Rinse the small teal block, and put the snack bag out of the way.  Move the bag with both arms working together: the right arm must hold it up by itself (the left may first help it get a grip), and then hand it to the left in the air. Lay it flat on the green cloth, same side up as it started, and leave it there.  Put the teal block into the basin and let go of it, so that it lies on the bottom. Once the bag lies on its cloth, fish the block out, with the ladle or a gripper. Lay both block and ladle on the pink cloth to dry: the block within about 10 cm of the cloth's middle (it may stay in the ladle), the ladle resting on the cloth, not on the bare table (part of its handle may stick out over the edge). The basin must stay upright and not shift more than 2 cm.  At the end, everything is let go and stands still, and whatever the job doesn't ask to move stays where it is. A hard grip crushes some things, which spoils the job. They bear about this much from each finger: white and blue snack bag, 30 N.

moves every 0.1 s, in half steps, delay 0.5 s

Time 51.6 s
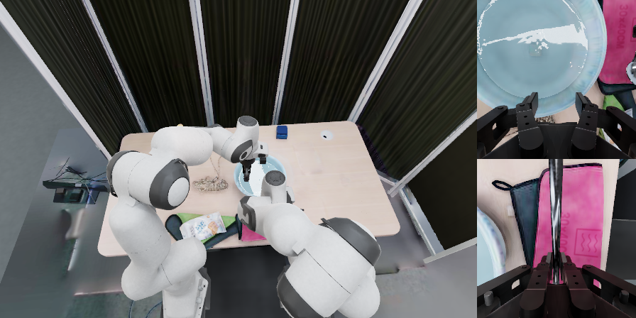C557 R532776359503600502510502401010e542635274 L511761401500600492498492400050e445637327

R474496500497498507490 L538504522506504499500
R474496500497498507490 L534504521506504499500
R474494500497498507490e486508490 L532502519506504499500
R476494500497498507490e486508490 L532502519506504499500
R476494502497498505490 L531502517506504499500
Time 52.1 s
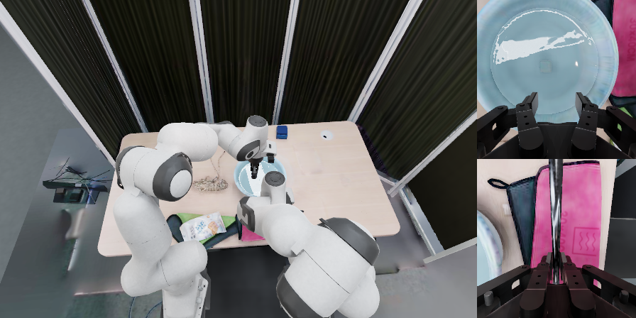C557 R532777358503600501510501400010e541635274 L518762405500600495495495400050e446641333

R478494502497496505490 L529502516506504499500
R478494502497496507490 L525502514
R476494502497496507490 L518500511
R476494502497498507490 L514500510
R478494502497498507490 L514500510
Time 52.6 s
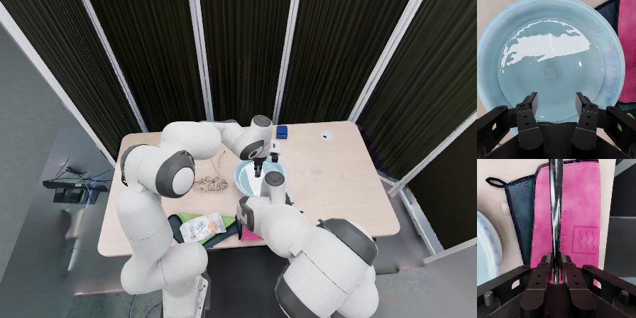C557 R531777358502600501509501400010e541635274 L521763406500600497494497400050e447642335

R478494502497498507490 L514500510
R478494502497498507490 L514498510
R476494502497496507490 L513498508
R476494502497496507490 L513498508
R480496501499496504490 L513500508
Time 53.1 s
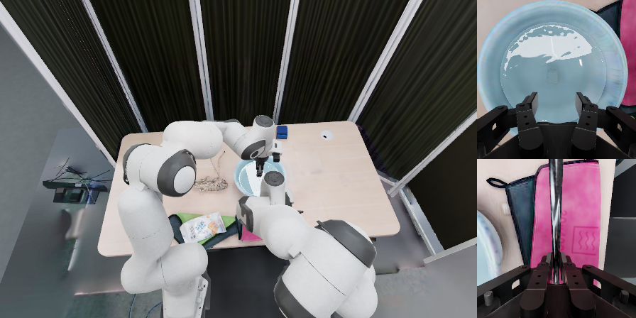C557 R532777358503600501509501400010e540636273 L523763407500600498494498400050e448643337

R484496501 L513500508
R486498500 L513500508
R486496500 L513498508
R486496500 L513498508
R486496500 L511498506
R486498500 L509498507
R486498500 L507498507
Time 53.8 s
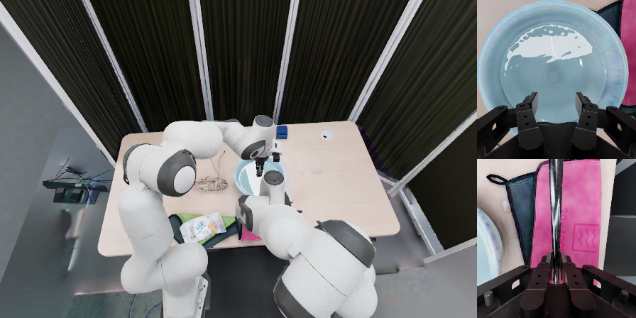C557 R530777358502600500510500400010e540636273 L523763407500600498494498400050e448643337

R488498502 L507498505
R490498502 L507498503
R490498502 L505500503
R492498499 L504500501
R492498499
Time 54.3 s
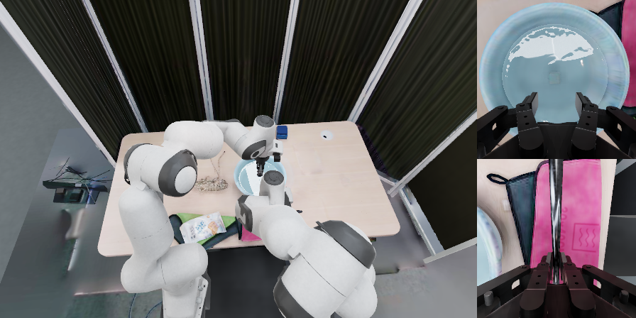C557 R530776358502600500510500401010e540636273 L524763408500600499493499400050e448643337

R492498499
R492498501
R492498501
R492498501
R494498501
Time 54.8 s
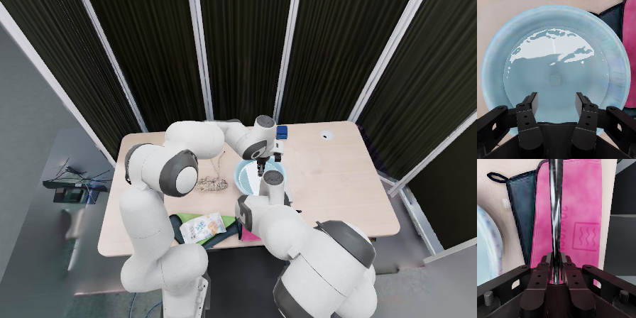C557 R530776358501600500510500401010e540636273 L525763408500600499493499400050e449643337

R494498501
R494500501
R494512501 L500524502
R492524501 L500550502500504500500
R492538501 L502586500
R490546502 L506614497498504498500
R486550502499502506490 L507624495
R484550501497502509490 L507622493
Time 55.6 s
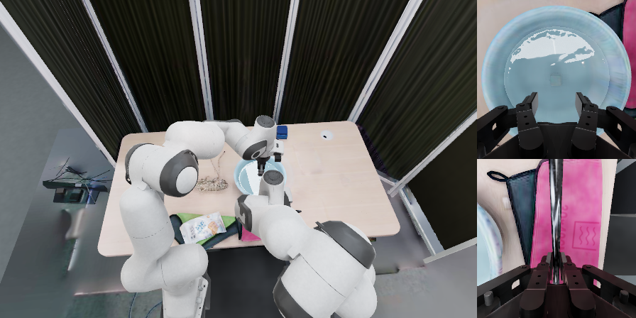C557 R529776358501600500510500401010e539636274 L525763408500600500492500400050e449644338

R482544501497502509490 L507600495
R480538501497502509490e539484613 L506578501
R476532502499502508490e535490602 L507552507
R476530504501502508490 L508536509
R477520506501502508490 L508522509
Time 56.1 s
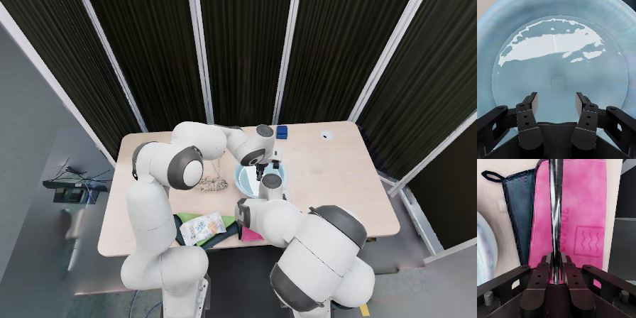C557 R531783358504600501511500401010e539635284 L524781409499600500488500401050e451650345

R479512508503502508490 L507514507
R479502510503500508490 L505508507
R481496509505500505490 L505504507
R481494509505498505520e509498503 L505500507500496500460
R483492509505498505520 L505500505500496500460
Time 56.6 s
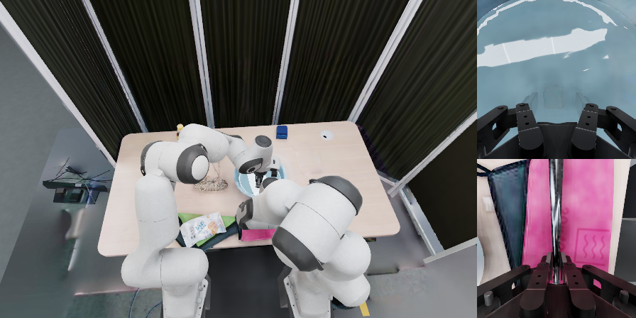C557 R531790357503600499511498401010e541633298 L524792408500600499488499401050e453657351

R483492509505498505520 L503500506500496500460
R485494509505498505511 L503500504500496500462
R487494506505500505500 L501500504500496500471
R487494506505500505500 L501502504500496500476
R489494508505498503500 L500502502500496500476
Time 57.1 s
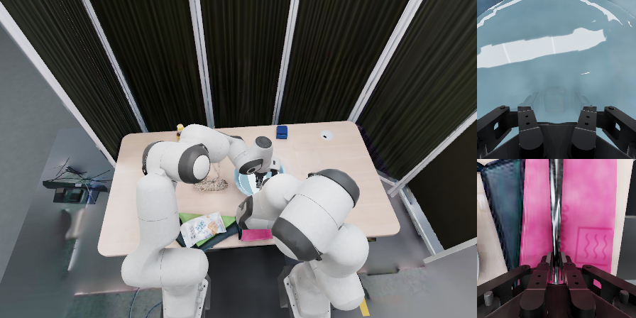C557 R530792357502600498510498401019e541634303 L525794408500600499488499401038e454658352

R489494508505498503500 L502500502500496500476
R489494508505498503500 L502500502
R489494508505498503500 L500500502
R489494508505498503500 L500500502
R489494508505498503500 L500500502
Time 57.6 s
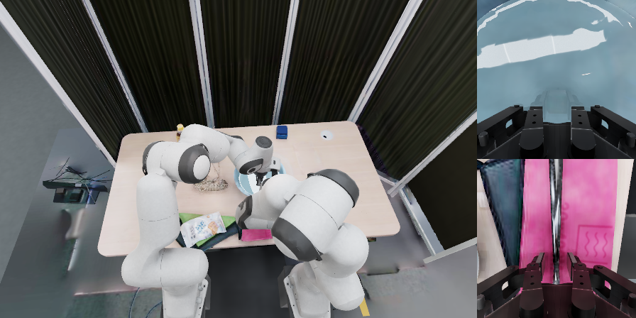C557 R530792357502600498510498400030e541634303 L525794408500600500488499401024e454658352

R489494508 L500500502
R490494504 L500500502
R494496501 L500500502
R496498499 L500500502
L500500502
L500500502
hold
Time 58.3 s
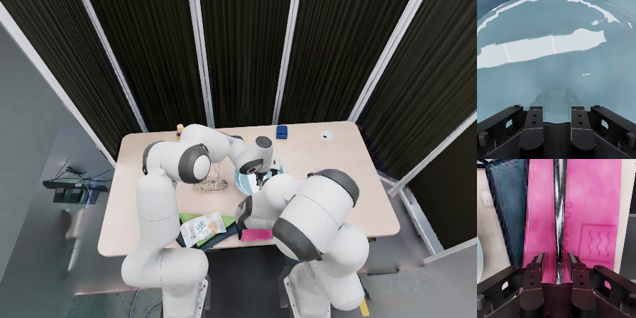C557 R529791358501600500510499401030e541634303 L525794408500600500489499401024e454658352

hold
hold
hold
hold
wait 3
R507470503 L500480500
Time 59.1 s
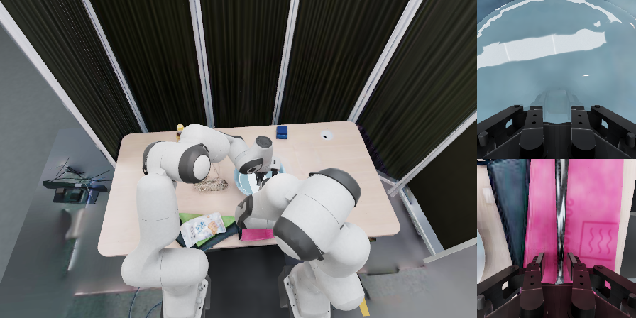C557 R528791359500600500511500401030e542633303 L525794409500600500490500401024e454658352

R509442507 L500458500
R520404511e490508315 L500438498
R526370512e477528261 L495420497
R558358533e467536262 L491410493
R582346555506498499500e463540277 L488406490
R609360569510496500500e468534333 L486408488
R629388570510496500500e476524403 L485412484
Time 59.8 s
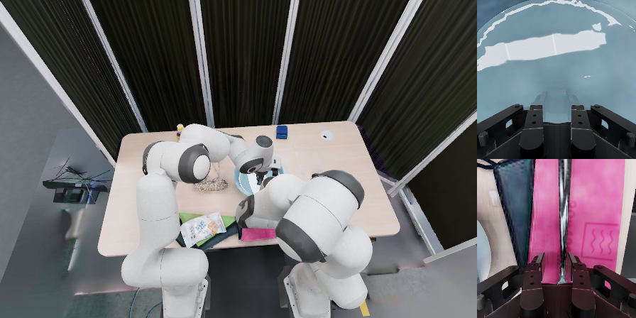C557 R529789359499600500510501401030e542633300 L526792409500600500490500401024e454657351

R643428557506498497500 L484414478
R645460545 L484416476
R647478541 L486420454496502503490
R643482545 L489424435496498503490
R636482553 L494446391496494503490
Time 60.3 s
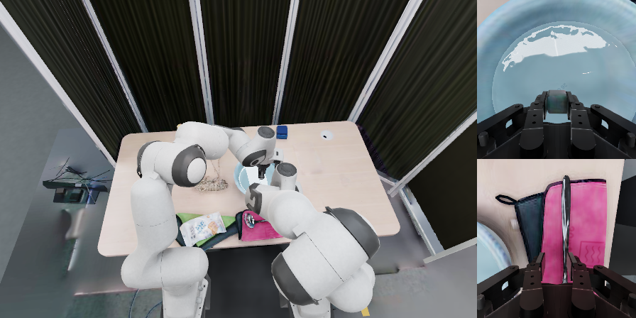C557 R544771367498600500510500400030e541634280 L527777411501600501491501400024e452651345

R634480561 L496468355498490502490
R624482565 L496488330499488504490
R618484564 L495498322503484504490
R597486557 L492504327505480505490
R581488549 L488506332507478505490
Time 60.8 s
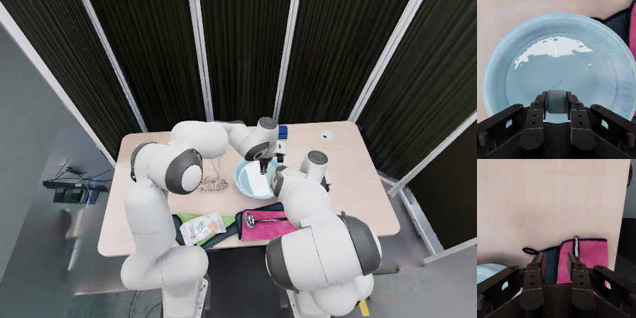C557 R572766374501600501510500400030e541634284 L529764407502600500493500400024e452644336

R551492538 L488518340507480505490
R529492528 L488528344509480505490
R515492520 L485558363509484505490
R512492514 L484582377509488503490
R512490512 L481606412504490501490
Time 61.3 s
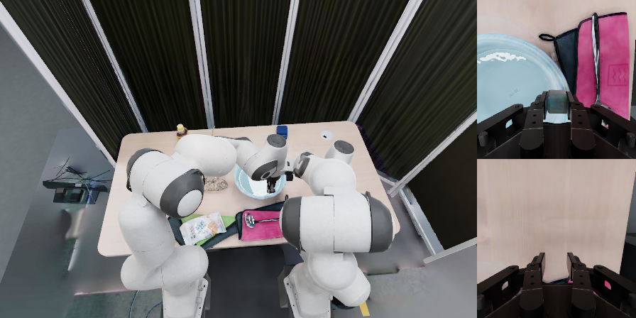C557 R593764382500600500509500400030e549631297 L535763377502600496501496400024e456635321

R514490512 L483622436502494500490
R514490512 L488620462496494499490
R512490512 L492614475491496497490
R512490512 L493586483491496497490
R512490512 L498558490493496497490
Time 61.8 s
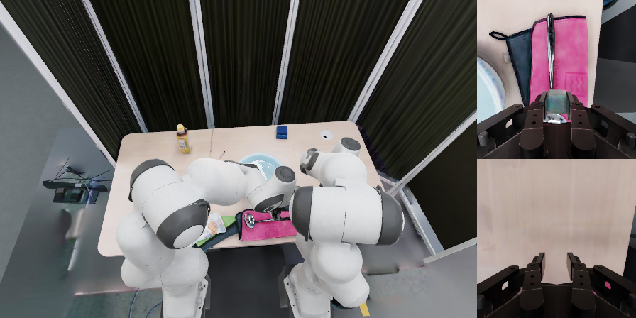C557 R595764383499600500510500400030e554630300 L537770353499600500508500400024e460633310

R512490512 L503530495495496497490
R512490512 L506512499
R512492510 L504502501
R509494507
R504498501
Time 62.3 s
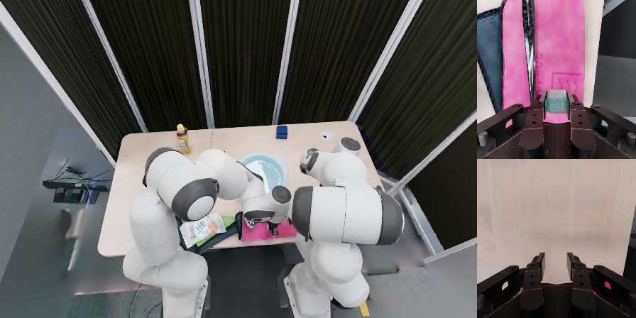C557 R595764383499600500510500400030e554630300 L535788347499600501509501400024e464639324

L497502496
L495504497
L495504497
L495502497
L495502497
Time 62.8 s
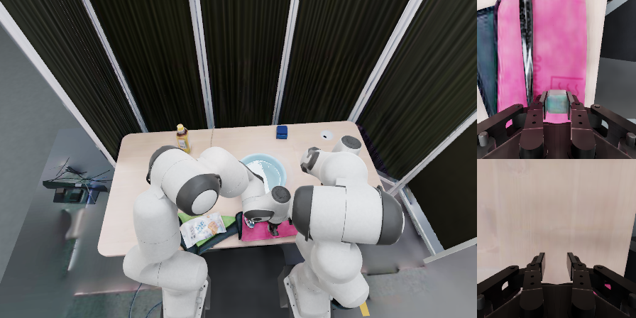C557 R596763385500600500511500401030e554630301 L536790348499600499510499401024e465641328

L495502497
L495502497
L495502497
L495502497
L495502497
